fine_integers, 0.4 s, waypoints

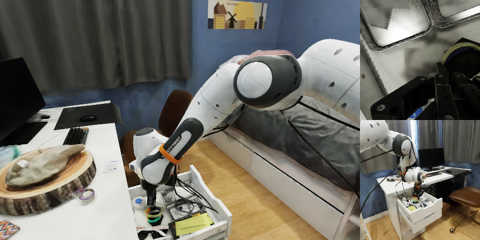R 596 321 -118, -3 -1 -100, -94 35 2, 5. Camera 1 466 531, 83 -38 -40, -43 -90 -2
59621,32105,-11814,17716,-25574,-132,522

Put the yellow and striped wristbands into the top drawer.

60343,32255,-12288,17973,-25730,82,27
